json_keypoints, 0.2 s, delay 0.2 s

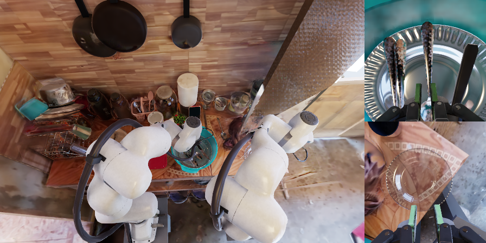R 272 -490 231, 5 -7 -100, -83 -56 0, 29. L 343 -20 99, 1 2 -100, 64 -77 -1, 17. Camera -91 28 1210, 49 0 -87, -5 -100 -2
{"right": {"points": [266.2, -481.1, 350.7, 291.9, -476.0, 231.1, 251.3, -503.7, 231.2]}, "left": {"points": [342.4, -22.4, 218.7, 354.8, -33.8, 98.5, 331.3, -5.6, 99.0]}}

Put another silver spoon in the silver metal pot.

{"right": {"points": [266.1, -481.3, 350.7, 292.0, -476.0, 231.1, 251.1, -503.9, 231.2]}, "left": {"points": [345.3, -25.2, 206.4, 357.2, -39.5, 86.4, 333.4, -11.1, 86.4]}}
